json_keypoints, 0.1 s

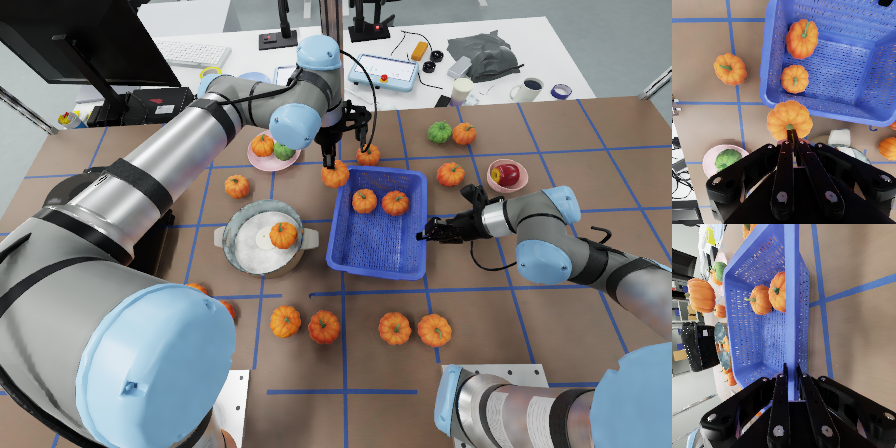R 441 -229 104, 11 66 -74, -13 -73 -67, 14. L 626 17 202, 0 0 -100, -100 0 0, 4. Camera 158 -17 806, 43 3 -90, -2 -100 -5
{"right": {"points": [428.1, -307.8, 193.5, 443.5, -216.3, 115.5, 439.2, -241.2, 92.9]}, "left": {"points": [626.3, 17.2, 322.2, 614.0, 17.0, 202.2, 638.2, 17.1, 202.1]}}

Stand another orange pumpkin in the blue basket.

{"right": {"points": [428.1, -307.7, 193.6, 442.6, -221.4, 110.8, 440.1, -236.1, 97.5]}, "left": {"points": [558.3, -83.1, 321.0, 548.2, -85.3, 201.0, 568.3, -81.3, 201.0]}}
